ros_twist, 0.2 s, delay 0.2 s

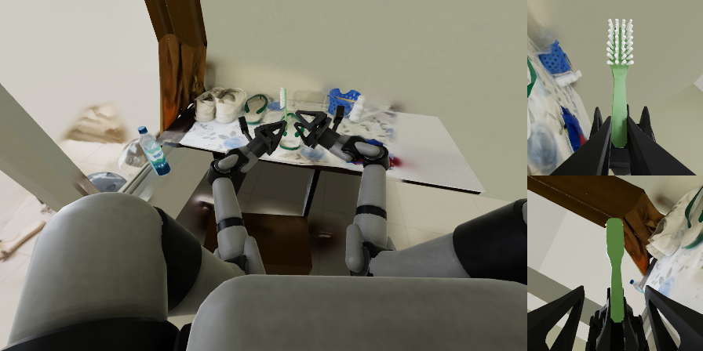R 630 -38 147, 57 79 24, 46 -7 -88, 65. L 619 10 134, 60 -72 35, -47 4 88, 16. Base. Camera 64 61 482, 69 1 -72, 2 -100 0

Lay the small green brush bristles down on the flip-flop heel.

right_twist: {linear: {x: 0.019, y: 0.023, z: -0.010}, angular: {x: -0.01, y: 0.03, z: -0.02}}
right_gripper: {position: 0.065}
left_twist: {linear: {x: 0.000, y: 0.000, z: 0.000}, angular: {x: -0.01, y: 0.01, z: 0.01}}
left_gripper: {position: 0.000}
cmd_vel: {linear: {x: 0.000, y: 0.000}, angular: {z: 0.00}}
